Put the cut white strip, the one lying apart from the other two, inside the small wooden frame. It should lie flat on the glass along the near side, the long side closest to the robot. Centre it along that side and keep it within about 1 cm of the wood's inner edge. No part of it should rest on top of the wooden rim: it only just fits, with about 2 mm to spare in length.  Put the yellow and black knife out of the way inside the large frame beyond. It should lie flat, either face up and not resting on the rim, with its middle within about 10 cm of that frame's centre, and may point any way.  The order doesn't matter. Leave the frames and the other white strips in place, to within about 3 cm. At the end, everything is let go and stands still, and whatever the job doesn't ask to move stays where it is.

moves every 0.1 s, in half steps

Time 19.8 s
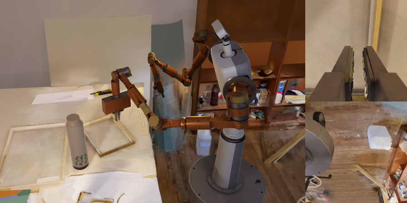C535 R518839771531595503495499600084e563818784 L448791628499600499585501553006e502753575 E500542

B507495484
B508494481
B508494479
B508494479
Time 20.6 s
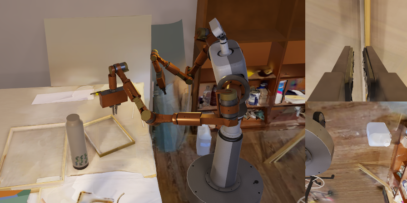C535 R523839782531595500502499600084e568818791 L442791643499600499588501547006e493753586 E500542

B508494479
B508494479
B508494479
B508494479
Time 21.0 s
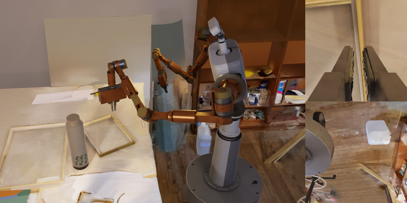C535 R526839787531595499506499600084e572818794 L440791652499600499590501543006e488753593 E500542

B508494479
B508495479
B508495478
B508495478
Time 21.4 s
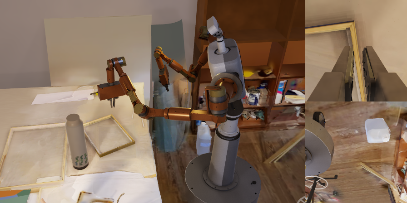C535 R529839793531595498510499599084e575818798 L438791661499600499592501540006e483753600 E500542

B508494479
B508494479
B508494479
B508495479
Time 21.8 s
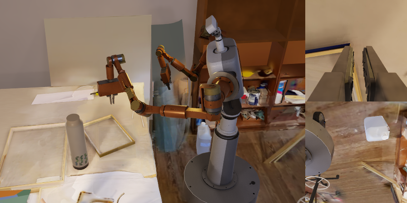C535 R532839798531595497514499599084e579818801 L436791671499600499593501536006e479753608 E500542

B508495479
B508495479
B508494479
B507494479
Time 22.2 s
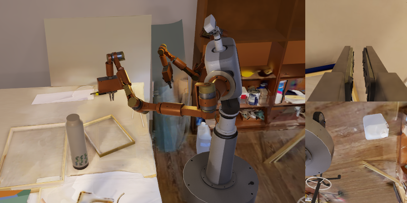C535 R536839803531595495518499598084e582818805 L435791680499600499595501532006e475753615 E500542

B507494479
B508495478
B508495479
B508495479
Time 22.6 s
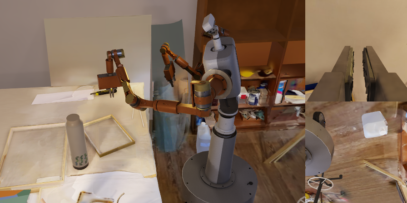C535 R540839808530595494522499598084e587818808 L434791689499600499596501528006e472753623 E500542

B508495479
B508495479
B508495479
B508495479
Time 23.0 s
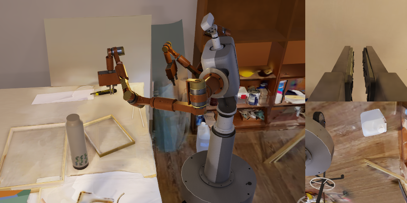C535 R544839813530595493526499597084e590818811 L433791698499600500597501524006e468753630 E500542

B508494479
B508494479
B508494479
B508495478
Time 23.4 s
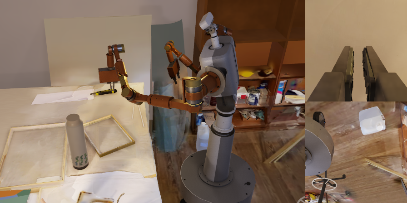C535 R548839818530595492530499595084e595818814 L433791707499600500598501521006e465753638 E500542

B508495478
B508495479
B508495479
B508495479
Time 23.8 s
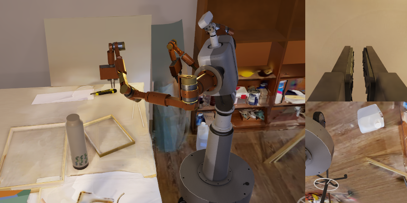C535 R553839822529595491534499594084e599818816 L433791717499600500599501516006e462753646 E500542

B508495479
B508495479
B508495479
B508495479
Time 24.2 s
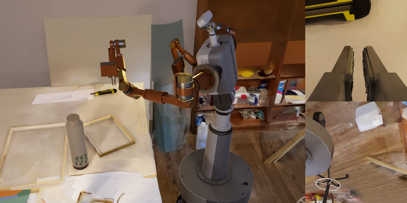C535 R557839827529595489537499593084e603818819 L433791726499600500599501513006e460753654 E500542

B508495479
B508495479
B508495479
B508495479
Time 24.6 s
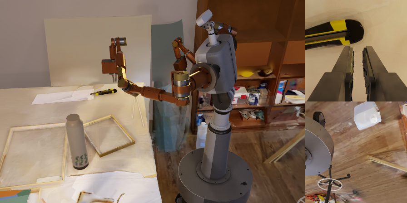C535 R562839831529595488541499591084e608818821 L434791735499600500600501509006e458753662 E500542

B508495479
B508495479
B508495478
B508495478
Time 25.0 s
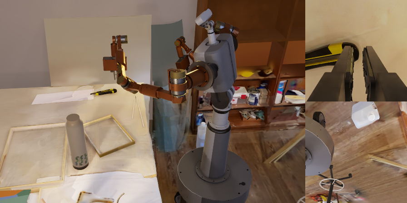C535 R567839835528595487545499589084e612818823 L435791744499600500600501504006e456753671 E500542

B508495479
B508495479
B508495479
B506496485
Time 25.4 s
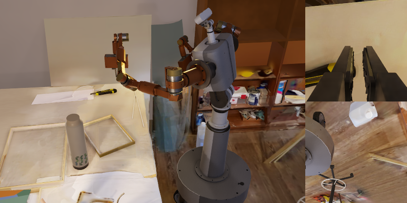C535 R572839838528595486548499588084e617818825 L437791753499600500600501500006e455753678 E500542

B504498490
B503499494
hold
hold
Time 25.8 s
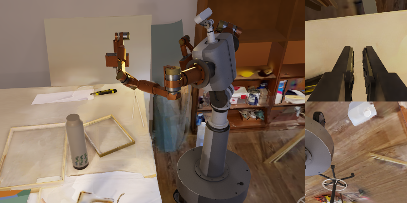C535 R575839839527595486550499587084e619818825 L438791757499600500600501499006e455753682 E500542

hold
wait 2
L494502494500510500505
L489504488500520500505
L480508477499534498509
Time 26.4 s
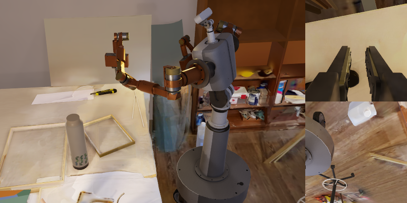C535 R575839839527595486550499587084e619818825 L437791755500600500599500487013e453754680 E500542

L473508469499548498508
L467510464500554500512
L465510460502558499510
L464510458500558500512
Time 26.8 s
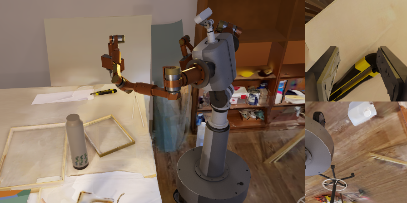C535 R575839839527595486550499587084e619818825 L430793747500600500585500447032e447755673 E500542

L465510460500558500510
L465510460499558498512
L464510458499558498510
L466510462500558500512
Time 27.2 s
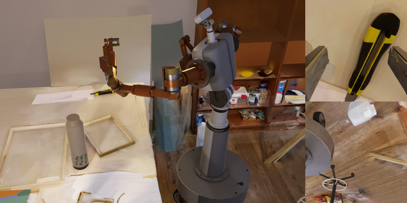C535 R575839839527595486550499587084e619818825 L423795739500600500553500415051e442755664 E500542

L469510463500556500509
L470518464500540500506
L471528466500524500500e492520470
L476530470500512500500e498524476
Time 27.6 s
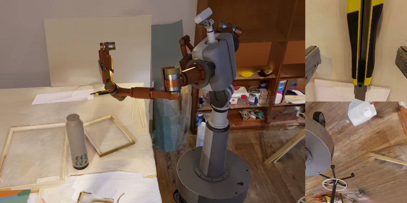C535 R575839839527595486550499587084e619818825 L417799732500600500528500404060e439757658 E500542

L480530477
L490518487
L498506497
hold
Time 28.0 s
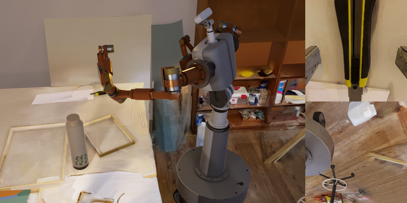C535 R575839839527595486550499587084e619818825 L415802729500600500528500404060e439759655 E500542

hold
L501518502500496500500
L500534504
L500538504
L501538502
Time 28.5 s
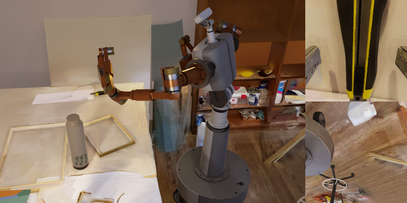C535 R575839839527595486550499587084e619818825 L415807731500600501529501404060e440762655 E500542

L502530499
L502522499
L500512500500498500493
L500504500500498500493
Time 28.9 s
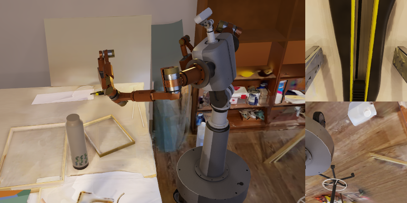C535 R575839839527595486550499587084e619818825 L415811730500600501530501405055e441764654 E500542

L500502500500500500487
L500502500499500498487
L500500500499500498487
L501500502500500500487
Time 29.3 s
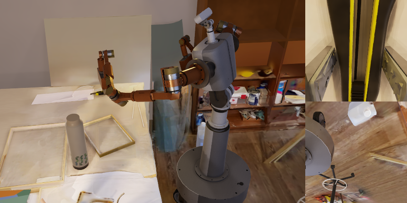C535 R575839839527595486550499587084e619818825 L415811730501600500530500405034e441764654 E500542

L500502500500500500487
L500502500500500500487
L500500500500500500493
L500500500500500500493
